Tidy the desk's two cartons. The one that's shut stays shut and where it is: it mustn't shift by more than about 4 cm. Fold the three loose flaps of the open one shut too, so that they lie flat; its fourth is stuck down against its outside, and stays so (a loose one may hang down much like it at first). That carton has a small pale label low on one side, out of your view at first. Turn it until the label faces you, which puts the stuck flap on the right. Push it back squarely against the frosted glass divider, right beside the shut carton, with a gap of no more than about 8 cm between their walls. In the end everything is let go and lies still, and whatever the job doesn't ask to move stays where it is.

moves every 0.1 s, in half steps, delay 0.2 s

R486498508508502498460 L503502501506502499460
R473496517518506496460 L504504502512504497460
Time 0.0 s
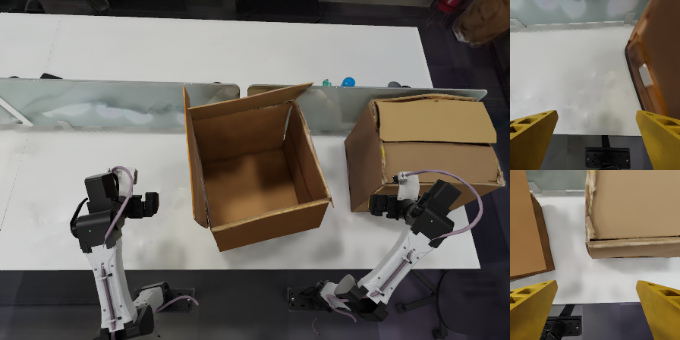C568 R614716315504586551600496499094 L425717314499586552600500501094

R449490524532510494460 L510506501518510496460
R428476521542512493460 L514500496525514494460
R423472517547514497460 L518498496528516492460
R427476515547516499475 L523498495528518492476
R436480514544516503493 L527498498525520491494
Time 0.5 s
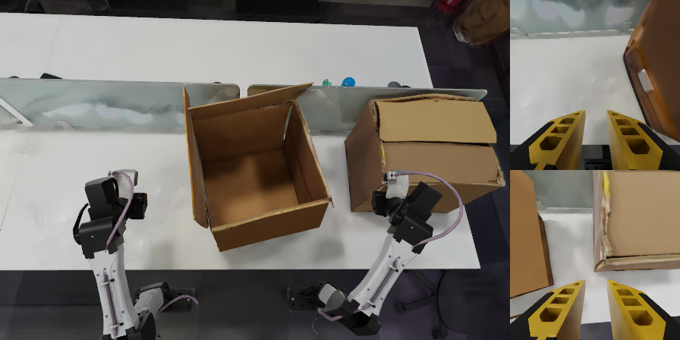C568 R605716322510572569599490496006 L425718316502579562600499498006

R441482515544514506500 L529494498525520491500
R447472516545514508500 L532488499526522493500
R448466515545512508500 L534484498525522494500
R450452519546508509500 L537476499523522495500
R453444522544506510500 L538470500522522494500
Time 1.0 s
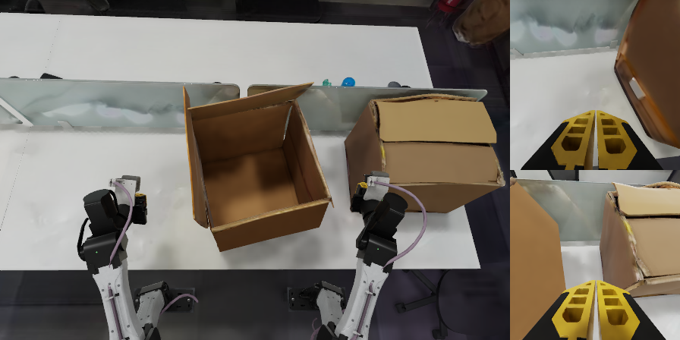C568 R592712328512545588599492491000 L429718317511567574599496488000

R471458513529506508500 L531476500516518495500
R473458517526504508500 L534472498512518497500
R469448526529500505500 L538466500511518498500
R463442532531496504500 L538458500513518499500
R461452540525494506500 L539444502516518499500
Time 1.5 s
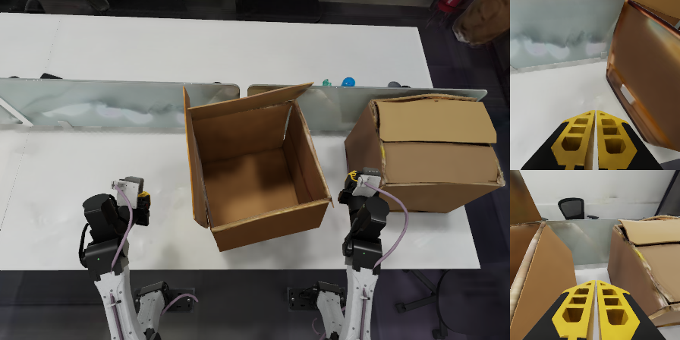C568 R582700335509519598600498492000 L434714317519560577598495479000

R458456547520494506500 L539436502517518501500
R455450549522492505500 L542432503514520501500
R469450533518494503500 L533448501512516500500
R469432531523494502500 L532450499510514501500
R462418538527492502500 L534450498510516501500
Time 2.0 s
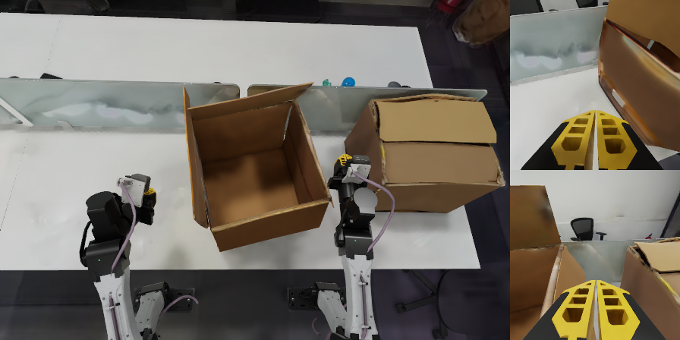C568 R574697344502510599600500498000 L440707318525556579596496472000

R451412547527490502500 L537442499513516502500
R465434531520494502500 L527452498510512501500
R465434531520494502500 L528456497510512501500
R461426536523492502500 L528456497510512501500
R451416547525490503500 L533452496510514501500
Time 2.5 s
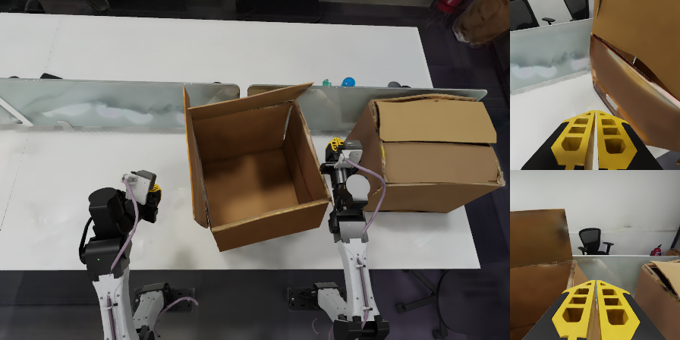C568 R567689353495500600600500505000 L444702318531554578594497465000

R462434533520492502500 L524458497507510500500
R461436531518494503500 L524458497507510500500
R457428536518492503500 L526460496507510500500
R448416546523490502500 L528456497509512499500
R463434532518494503500 L521462496507508500500
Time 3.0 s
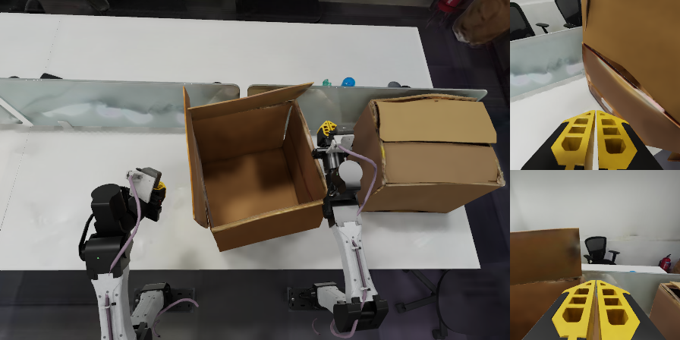C568 R558680363489491599599500512000 L449697319536553577591498459000

R461438531515494502500 L521462496507508500500
R455430534515494502500 L523462495507510500500
R447420544517492501500 L526460496507510500500
R461440531513494502500 L520466495507508500500
R462446533510496501500 L520466495506508499500
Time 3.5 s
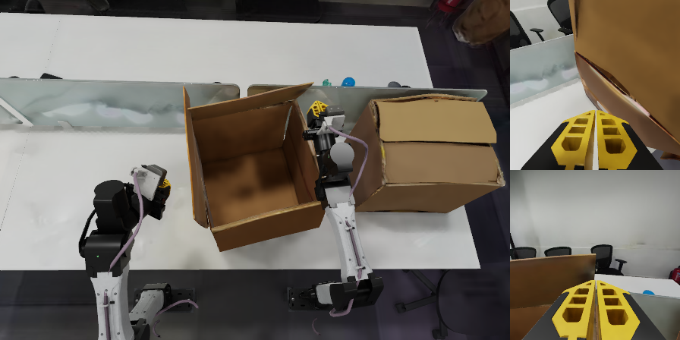C568 R549671374483483597598501517000 L453692319540552575589499454000

R458440538510494501500 L522464494504508500500
R451434542510494501500 L525462494506508499500
R466450525510496501500 L517468497507506500500
R469456519507496500500 L513472494506504499500
R471458518 L515474493504504500500
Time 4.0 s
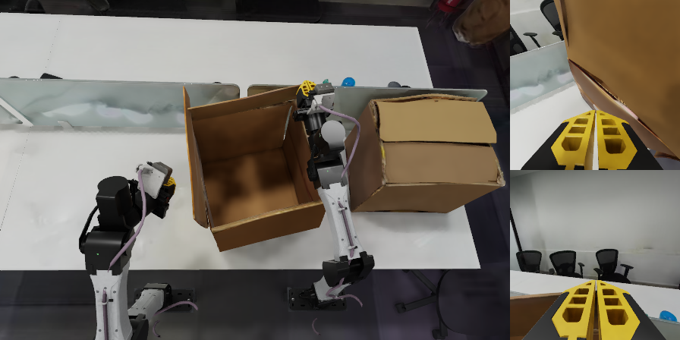C568 R542665383479482596598500521000 L457689319543552574586499450000

R468460520504496500500 L516474492504504500500
R470466516 L513474494504504500500
R477468509504498500500 L509476495
R480474505504498500500 L510476496
R479478504502498499500 L511478495503504498500
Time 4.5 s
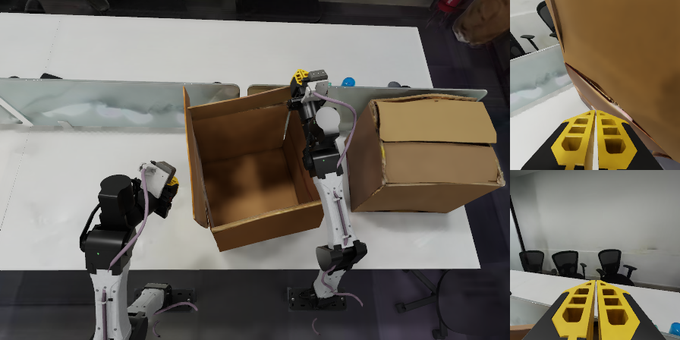C568 R538661388477483596597500523000 L459687319545552573585500448000

R477482505499498498500 L510476494505504497500
R477482505499498498500 L512478493505504497500
R476484507499498498500 L514476492505504497500
R480486505 L514476492505504497500
R482486502 L509478492
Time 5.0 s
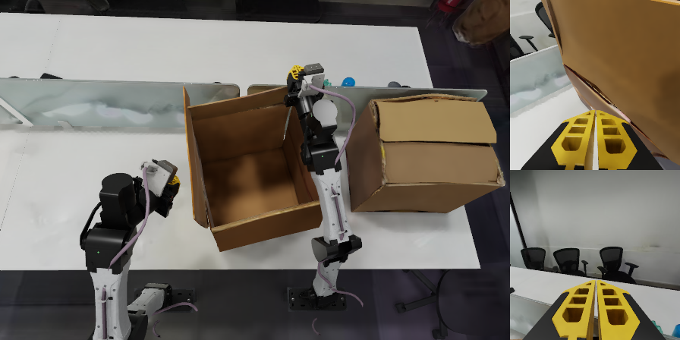C568 R535661390476488596597500525000 L461686319546552572584500446000

R487488498 L507482493
R489490497 L506482494
R491490496 L504482495
R491490496 L504482495
R491490496 L503484493
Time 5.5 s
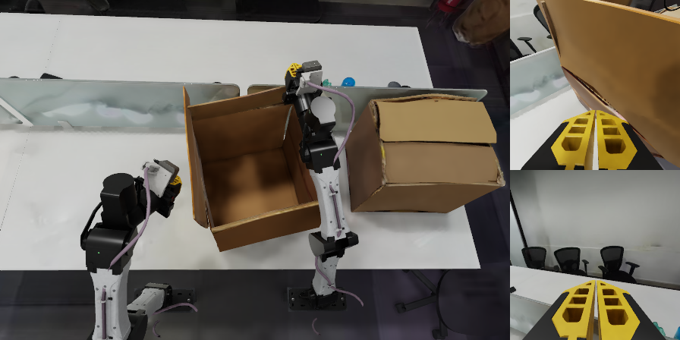C568 R534660391475488596597500525000 L461685319547552572584500446000

R491490496 L503484493
R489490497 L503484493
R491490496 L503484493
R491490496 L503484493
R491490496 L503486493
R491490496 L504490495
R491490496 L502494496
R491490496 L501496497
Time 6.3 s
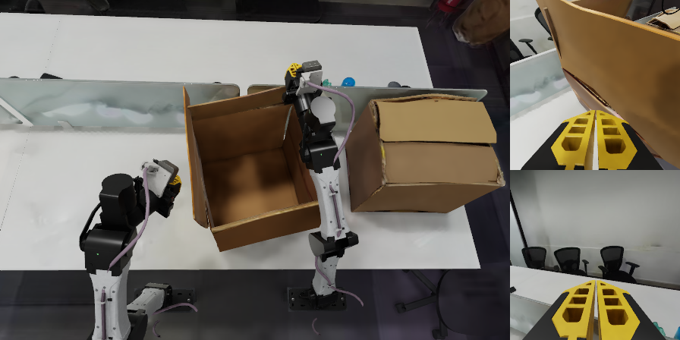C568 R534660391475488596597500525000 L462684318547550572584500446000

R491490496
R491490496
R491490496
R492490498
R497492499
R502494499
R502496499
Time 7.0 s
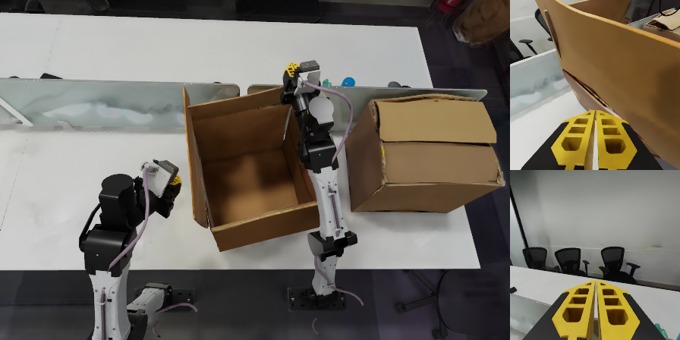C568 R533660391475487596597500526000 L462684318547550573584500446000

R503496498
R502496499
R502496499
R502496499
R499512498491500496500 L503496498
R497528499482498494500 L508494498500504500500
R500544481471498492500 L509496499
R503562463463498490500 L510500501
R501554471469498491500 L508506505
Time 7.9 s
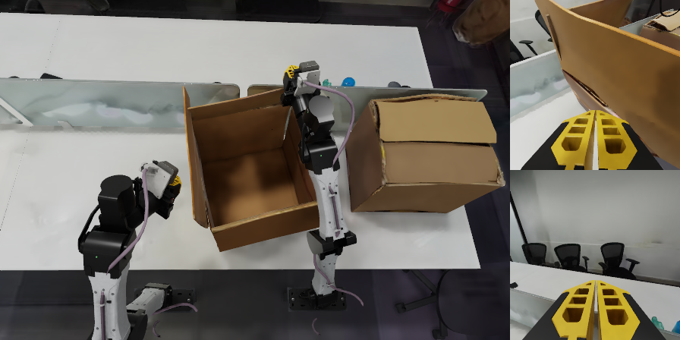C568 R533662389475495597597500525000 L462682317548549573584500445000

R503560463469498491500 L506506506497504502500
R504566453469498491500 L503506505
R504570446466498490500 L502506508
R502576447467498492500 L501504506
R505578447469498491500 L501504506
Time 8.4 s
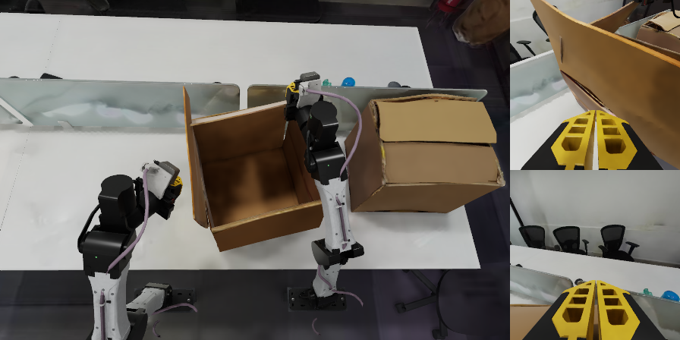C568 R536671379475517595597500526000 L463682317549550572583499444000

R511566446472500493500 L501504506
R515548444478500495500 L501506506499504503500
R514540442483500496500 L501506506
R512536448485500498500 L501506506500504504500
R510548459485500498500 L504506507500504504500
